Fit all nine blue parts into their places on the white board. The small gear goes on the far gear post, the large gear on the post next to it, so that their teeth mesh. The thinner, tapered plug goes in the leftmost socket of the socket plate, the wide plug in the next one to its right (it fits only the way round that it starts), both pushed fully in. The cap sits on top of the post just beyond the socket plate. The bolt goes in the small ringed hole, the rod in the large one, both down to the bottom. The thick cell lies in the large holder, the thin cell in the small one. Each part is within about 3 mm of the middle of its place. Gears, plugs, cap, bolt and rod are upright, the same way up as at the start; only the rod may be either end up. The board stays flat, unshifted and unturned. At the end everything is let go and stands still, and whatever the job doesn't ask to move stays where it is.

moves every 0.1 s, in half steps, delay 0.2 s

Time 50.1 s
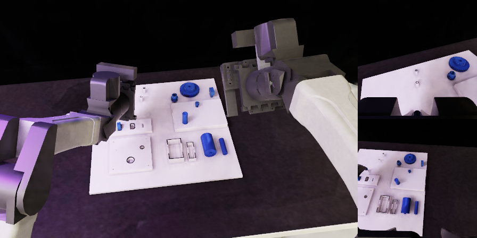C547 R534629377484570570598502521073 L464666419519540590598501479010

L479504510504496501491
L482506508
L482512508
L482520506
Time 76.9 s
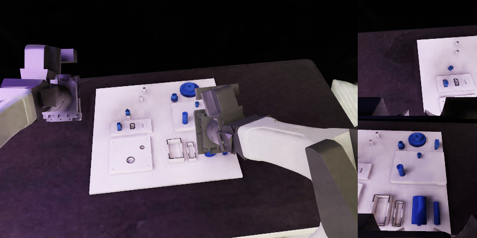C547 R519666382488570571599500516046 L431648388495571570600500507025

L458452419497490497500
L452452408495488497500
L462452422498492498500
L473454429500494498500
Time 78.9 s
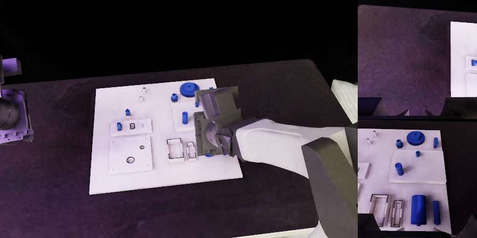C547 R519668382490569571599500515046 L413642366484579560597501524025

L506466481508504500500
L507474487506504499500
L506488491
L505500495
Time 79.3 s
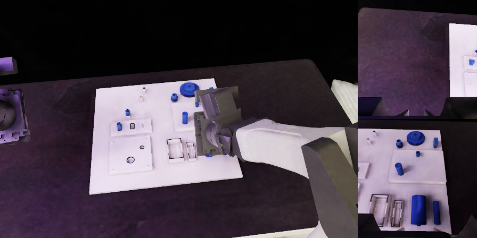C547 R519668382490569571599500515046 L413637364484576563597501523025

L502506498
hold
hold
hold
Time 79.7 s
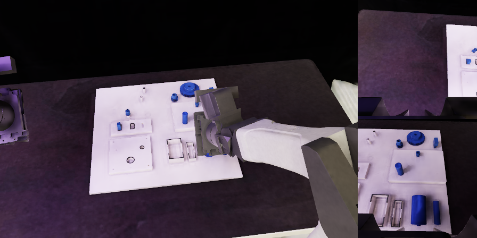C547 R519668382490569571599500515046 L414637363486577563598500522025

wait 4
R497504514
R496510528
R495514544
R491504559
R486482563511500505500
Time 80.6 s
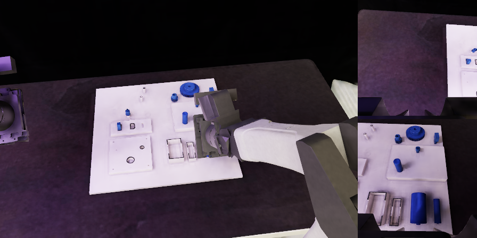C547 R519673381491574567599498515046 L414637363486577563598500522025

R488476565515500507500
R491478559515500507500
R495484552513500507500
R497488544511500505500
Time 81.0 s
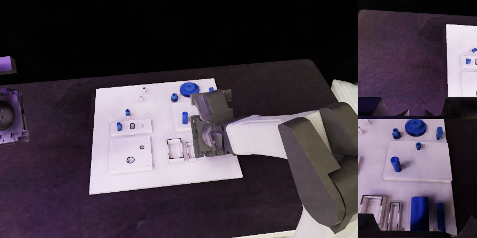C547 R518675386492573567599498514046 L414637363486577563598500522025

R495486540511500505500
R494484538511500505500
R494484536511498505500
R494486536511498506500
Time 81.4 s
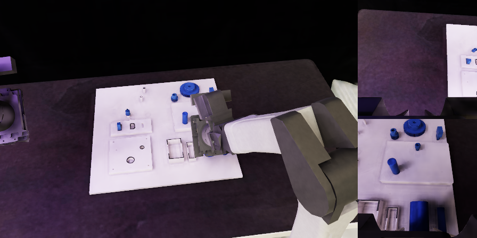C547 R518677387492573567599498514046 L414637363486577563598500522025

R495490532511498506500
R498494530509500504500
R500492527509500504500
R501492523507500504500
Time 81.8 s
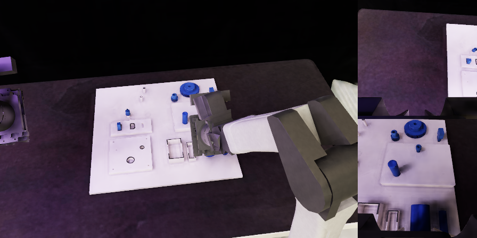C547 R517678389491572569599498514046 L414637363486577562598500522025

R502490521507500504500
R502490519505500503500
R502492517
R503492515
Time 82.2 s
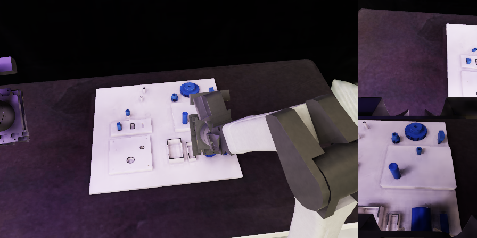C547 R517678390491571570599499514046 L414637363486577562598500522025

R503492515
R501492513
R498494510
R497494505
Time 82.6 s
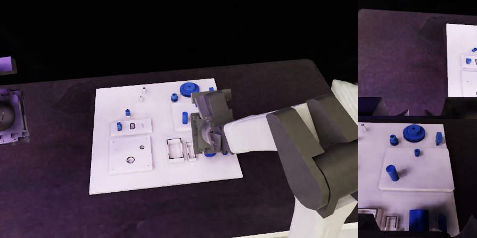C547 R518678391491570570599499513046 L414637363486577563598500522025

R497494505
R497494505
R497494505
R499494506
R499496504
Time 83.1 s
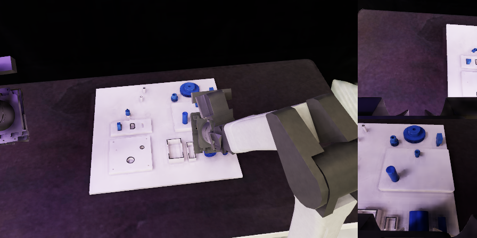C547 R518678391491570571599499514046 L414637363486577563598500522025

hold
hold
hold
R500500498500500500460
R500500498500500500460
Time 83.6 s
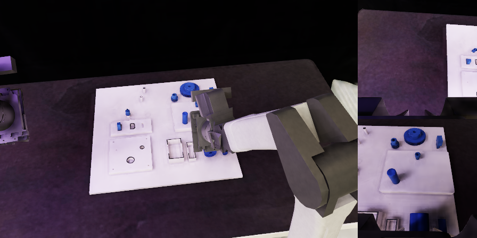C547 R517677392490570571599500514046 L414637363486577563598500522025

R500500498500500500468
R500500498500500500472
R500500498500500500472
R500500498500500500472
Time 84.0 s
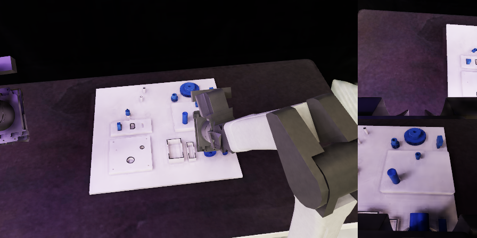C547 R517677392490570571599500514029 L414637363486577563598500522025

R500488498
R500476498
R494450499
R486426497
R459412489496500499490
R437408480
R417430468492502498490
R423456459488506497490
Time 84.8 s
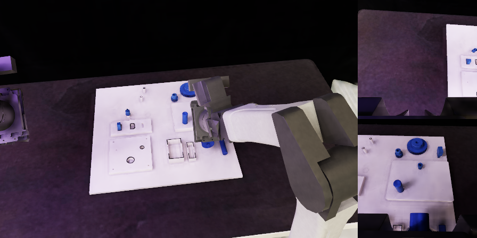C547 R512666395488569572599500516029 L414637363486577563598500522025

R458484460487512495490
R479508467485514493490
R486528470484514488490
R493532474486512489490
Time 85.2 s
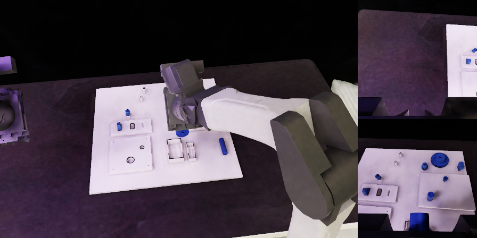C547 R498658393484568572598504518029 L414637363486577563598500522025

R499534477490510490490
R506534483493508492490
R509528486495508493490
R507532485495506493490
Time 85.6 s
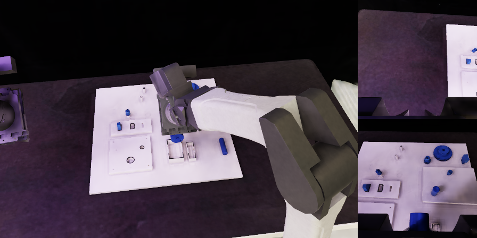C547 R496661391487571569599502516029 L414637363486577563598500522025

R505534485497506495490
R505532485497506495490
R503536484497506495490
R501534486497506495490
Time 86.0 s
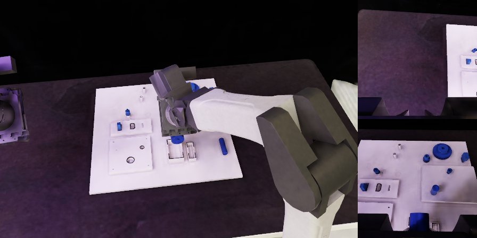C547 R496663391488572568599502515029 L414637363486577563598500522025

R501532486499506496490
R501532484499506496490
R499534484499506496490
R501530486499504496490
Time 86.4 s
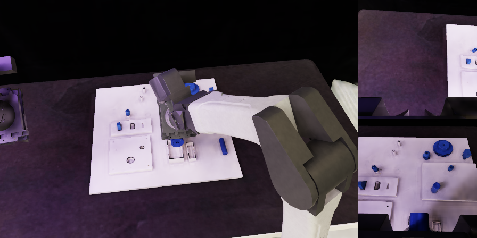C547 R496665390489573568599502515029 L414637363486577563598500522025

R501526488499504496490
R505520489499504496490
R505518489499504496490
R505518489499506496490
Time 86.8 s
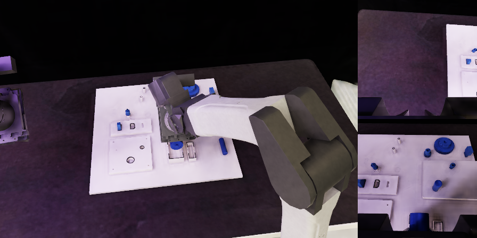C547 R496667390489573568599502515029 L414637363486577563598500522025

R505518489499504496490
R505518489499504496490
R504512493
R503504497
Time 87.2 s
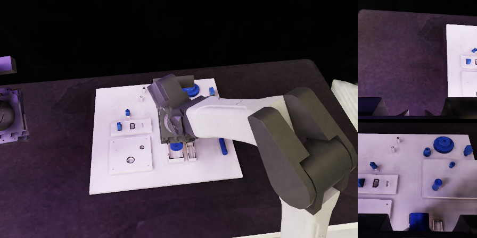C547 R496668389490573568599500514029 L414637363486577563598500522025

hold
hold
hold
hold
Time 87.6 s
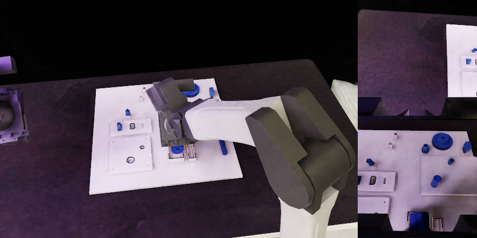C547 R496669389492573568599499513029 L414637363486577563598500522025

R496502499
R495504497
R495506497
R495508497500498500490
R497510497
R496512499
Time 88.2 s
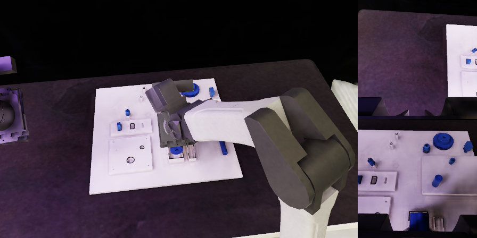C547 R495670388491573568599500513029 L414637363486577563598500522025

R498514500
R498514500
R500514500
R500514500
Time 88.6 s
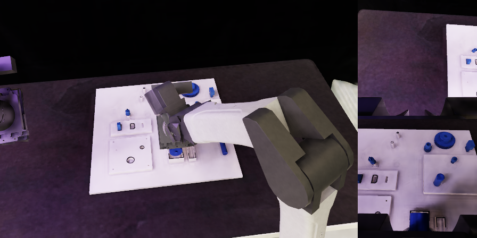C547 R495671388491573568599500514029 L414637363486577563598500522025

R500512502
R500510502
R499508504
R499506504
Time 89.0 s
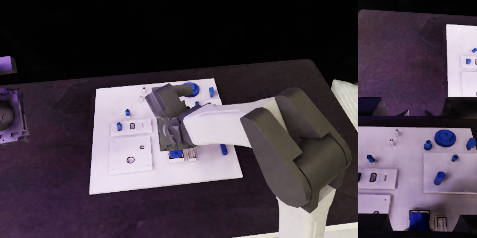C547 R495672388491573568599500514029 L414637363486577563598500522025

R499506504
R499506504
R499508504
R499510504
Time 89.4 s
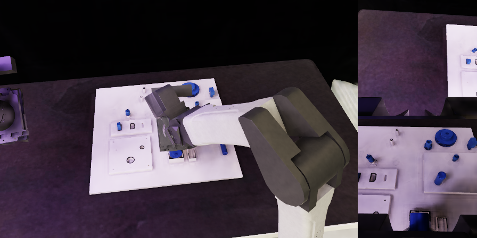C547 R495673388491573568599500514029 L414637363486577563598500522025

R500512502
R502512502
R502510500
R502508500
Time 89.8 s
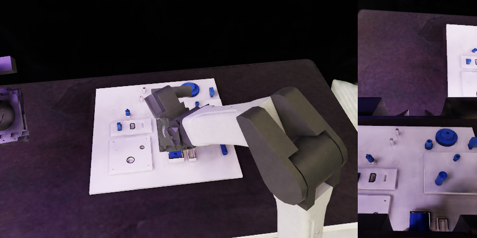C547 R495674388491573568599500514029 L414637363486577563598500522025

R500506502
R500506500
R500506500
R500504500
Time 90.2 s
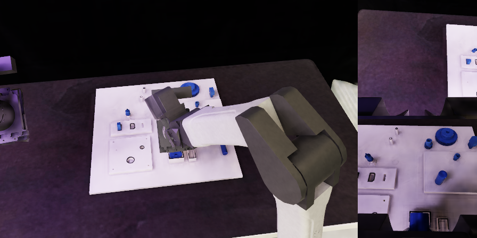C547 R495675388491572568599500513029 L414637363486577563598500522025

hold
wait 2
R500500500500498500514
R500498500500498500512
R500496500500498500511
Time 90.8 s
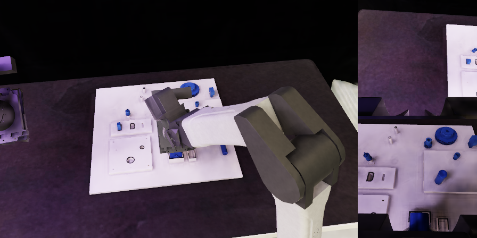C547 R495675388492573568599499513029 L414637363486577563598500522025

R498494500
R500488500
R500484500
R498472500
